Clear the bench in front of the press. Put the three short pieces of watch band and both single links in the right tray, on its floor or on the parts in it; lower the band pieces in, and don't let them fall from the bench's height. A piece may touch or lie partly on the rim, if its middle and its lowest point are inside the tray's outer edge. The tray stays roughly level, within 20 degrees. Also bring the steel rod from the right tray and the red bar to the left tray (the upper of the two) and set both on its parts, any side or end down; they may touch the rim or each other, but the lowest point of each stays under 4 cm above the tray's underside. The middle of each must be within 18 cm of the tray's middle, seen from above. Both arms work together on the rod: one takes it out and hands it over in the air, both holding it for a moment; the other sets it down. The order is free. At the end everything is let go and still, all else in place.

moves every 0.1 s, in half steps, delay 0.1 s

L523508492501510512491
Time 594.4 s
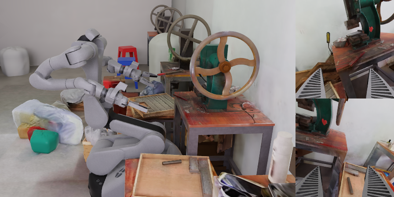C520 R496659628593535491503469405119e339622668 L513653756594532490480530407119e378598823

L547514483504522522490
L556508476506526521484
L558510478506526523490
L562508479506528523485
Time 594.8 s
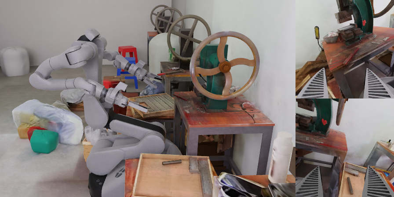C520 R496659628593535491503469405119e339622668 L521658752585547478462527411101e386599826

L564504481506528521490
L564506481506528521485
L564508481508528521490
L564508481508526521484
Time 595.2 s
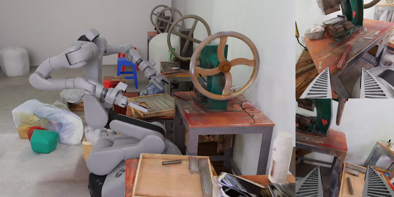C520 R496659628593535491503469405119e339622668 L532661748570562464441520422079e409594830

L562508481506526523490
L539502490505516514500
L535500490505514510490
L530510483504516516490
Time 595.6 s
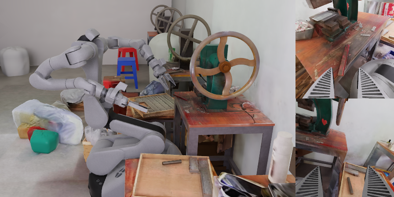C520 R496659628593535491503469405119e339622668 L541665745554573457428513432063e429582828

L559476492503516510495e585512487
L562460494502512504500e568524493
L564458493502514504490e575540490
L563456487502514504490e579548488
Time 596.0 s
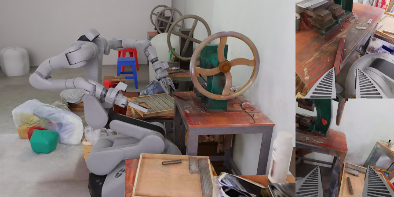C520 R496659628593535491503469405119e339622668 L542671744544578455423507437052e438585827

L558456480500514504495e575544484
L550454479500512502500e565530483
L542454482498506498500
L523480492498504500500
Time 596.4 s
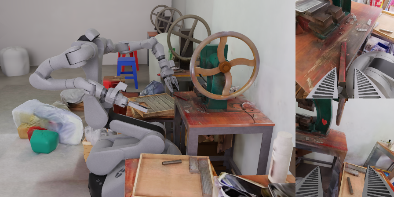C520 R496659628593535491503469405119e339622668 L549667742536580453417504444044e450592825

L516494496500504502500
L516496496500504502500
L514494497500504502500
L510494499
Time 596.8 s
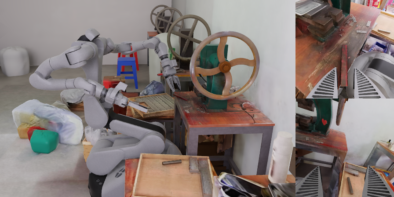C520 R496659628593535491503469405119e339622668 L552667741533581452416502446044e454592823

L506494499
hold
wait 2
L512516483500500500495
L524532463500500500495
